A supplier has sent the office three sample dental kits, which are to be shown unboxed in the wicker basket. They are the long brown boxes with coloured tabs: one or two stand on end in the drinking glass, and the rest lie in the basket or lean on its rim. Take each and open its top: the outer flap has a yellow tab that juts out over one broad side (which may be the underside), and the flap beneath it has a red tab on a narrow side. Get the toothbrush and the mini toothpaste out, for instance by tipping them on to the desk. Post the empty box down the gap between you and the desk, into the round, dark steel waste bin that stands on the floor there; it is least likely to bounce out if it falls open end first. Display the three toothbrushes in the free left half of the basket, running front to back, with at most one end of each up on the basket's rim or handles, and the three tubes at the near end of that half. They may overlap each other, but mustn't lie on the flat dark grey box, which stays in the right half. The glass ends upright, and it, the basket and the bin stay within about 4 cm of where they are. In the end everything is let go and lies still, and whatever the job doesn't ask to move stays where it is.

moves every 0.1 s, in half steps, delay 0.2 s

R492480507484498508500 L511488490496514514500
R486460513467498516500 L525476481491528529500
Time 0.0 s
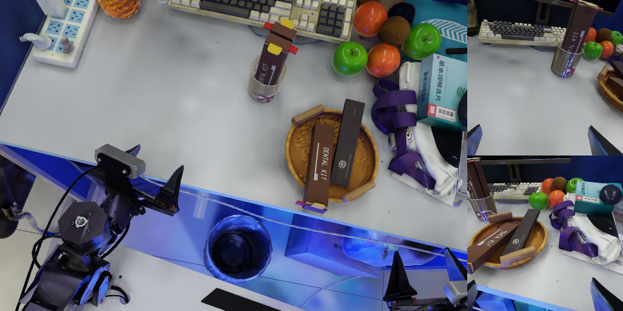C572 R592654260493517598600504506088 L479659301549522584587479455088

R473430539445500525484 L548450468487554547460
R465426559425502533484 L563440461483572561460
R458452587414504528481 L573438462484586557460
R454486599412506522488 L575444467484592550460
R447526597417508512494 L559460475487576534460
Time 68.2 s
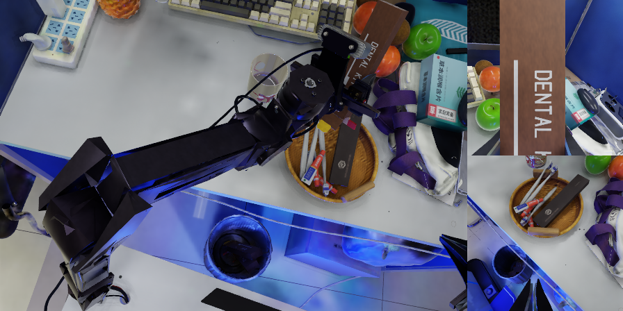C572 R593641264457563565584502553000 L564630330580513559559465427044

L435456381528540471490
L431462382529538473490
L427472381528534476490
L423480383528532477490
L421488383529532479490
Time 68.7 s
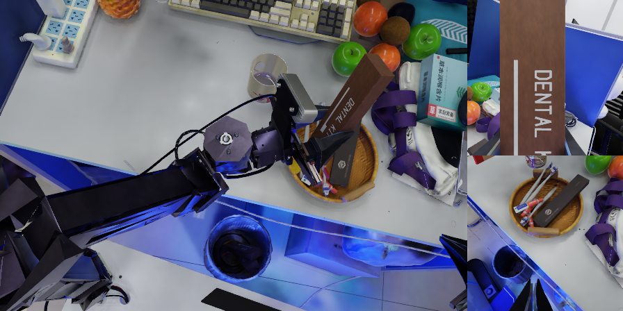C572 R593641264457563565584502553000 L550622302595485529524471407044

L419494384529532481490
L419498390528528482490
L421504394528526484490
L438504418523520488490
L454502440516514490490
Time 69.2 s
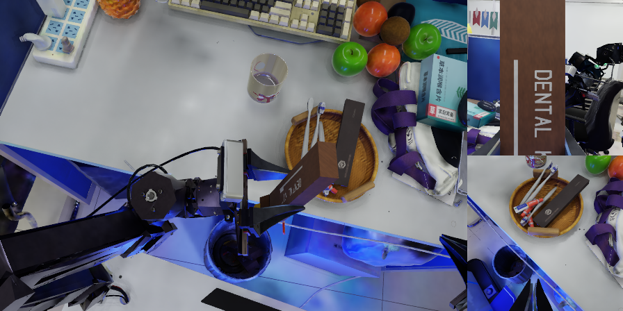C572 R593641264457563565584502553000 L531621274595469500496490401044

L475502471509506495490
L490502489
L497502497
L497502499
L498504501
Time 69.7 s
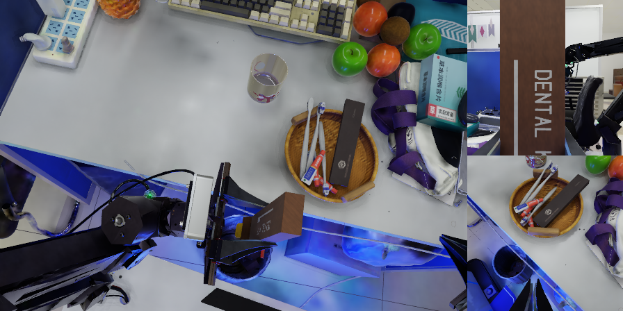C572 R593641264457563565584502553000 L523621264593464489488500401044

L498506501
hold
hold
hold
L500500500498500501524
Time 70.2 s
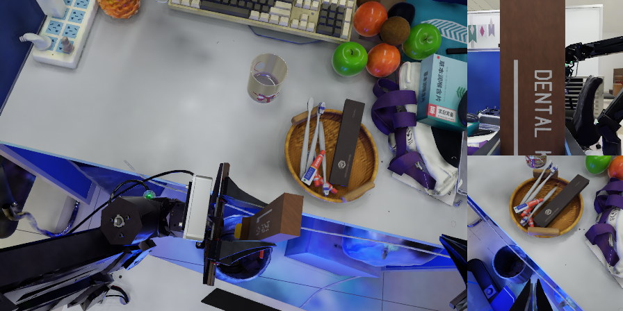C572 R593641264457563565584502553000 L523622264593464489488500401044

L500500500498500501524
L500502500498500501517
hold
hold
hold
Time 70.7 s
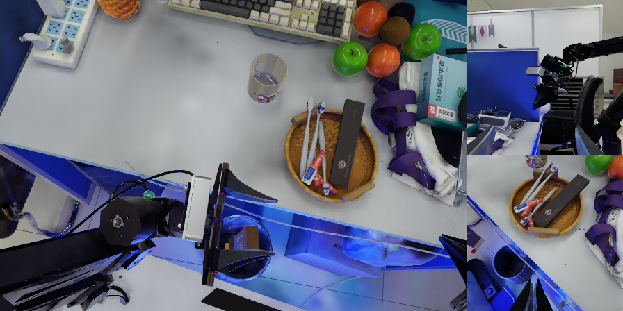C572 R593641264457563565584502553000 L523622264593464489488500401066

hold
R500500500500500500540 L484492503
R500500500500500500540 L470484506
R500500500500500500540 L466484501
R500500500500500500529 L470490500
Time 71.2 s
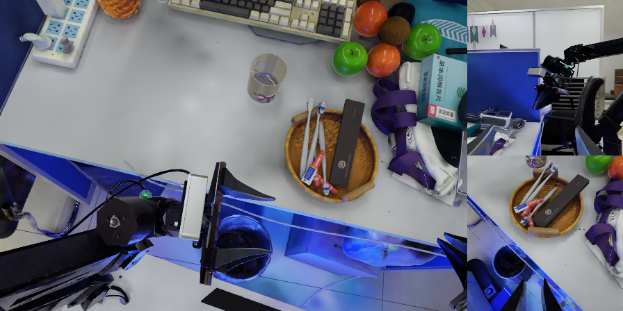C572 R593641264457563565584502553020 L521620265593463490489500401066

R500500500500500500516 L483496500
R500500500500500500506 L495502498
L501504497
hold
hold
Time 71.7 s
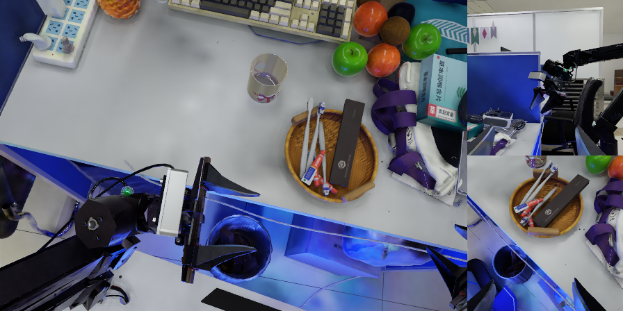C572 R593641264457563565584502553059 L516618266593464489489500401066

hold
hold
hold
hold
hold
hold
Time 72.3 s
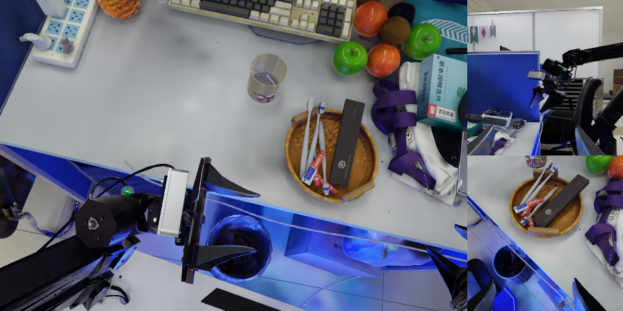C572 R593641264457563565584502553059 L516618265593464489488500401066

hold
hold
hold
hold
hold
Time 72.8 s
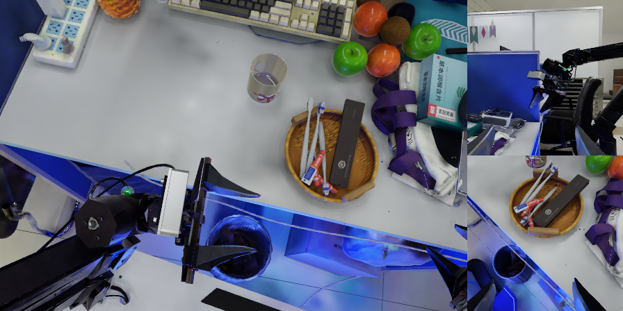C572 R593641264457563565584502553059 L516618265593464489488500401066

done
